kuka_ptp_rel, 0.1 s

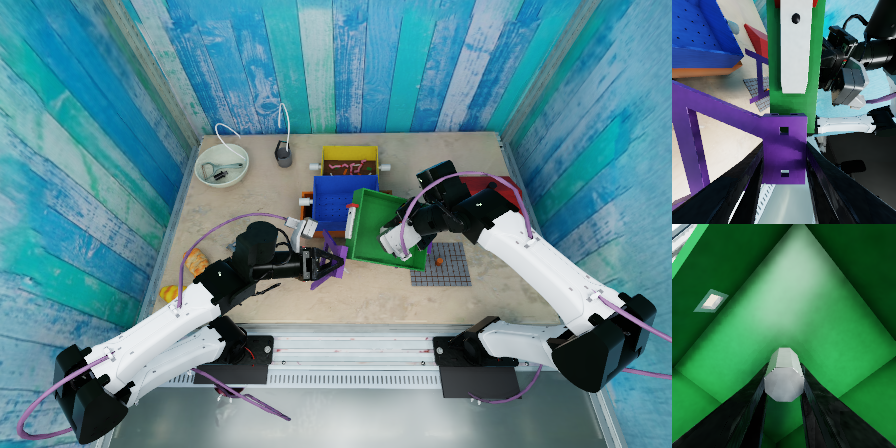R joints 31 73 66 -51 -21 -98, 241 -90 210, 24 56 -80, 64 53 56, 26. L joints -42 48 32 -8 33 -47, 158 42 218, 20 -92 -34, -40 -40 82, 39. Camera -108 22 852, 49 3 -87, 1 -100 -2

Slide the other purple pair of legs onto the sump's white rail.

R: GRIP(0.0)
L: PTP_REL {A1 -0.11, A2 -0.13, A3 -0.07, A4 -0.01, A5 -0.28, A6 0.14}
L: GRIP(0.0)
